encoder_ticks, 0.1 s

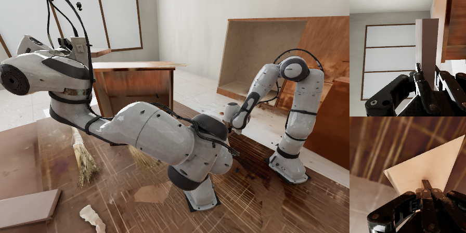R joints 31 11 12 -156 5 167 -15, 284 -34 15, -5 4 -100, -77 64 7, 0. L joints -14 -62 61 -103 -25 122 -24, 216 799 722, 99 -12 0, 0 0 -100, 21. Camera -522 578 823, 83 -21 -51, -25 -97 0
2400,2174,2179,275,2105,3945,1879,0,1890,1346,2737,879,1767,3433,1777,21

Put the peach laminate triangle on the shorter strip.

2386,2170,2180,269,2110,3945,1860,0,1890,1346,2737,879,1767,3433,1777,0
